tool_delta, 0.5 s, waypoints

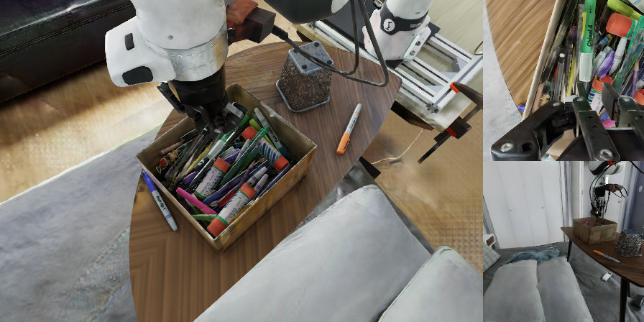R -57 438 281, 2 100 4, 88 0 -48, 23. Camera 581, -1 89 45, 100 1 0

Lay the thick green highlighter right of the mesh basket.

R504504582499499508500
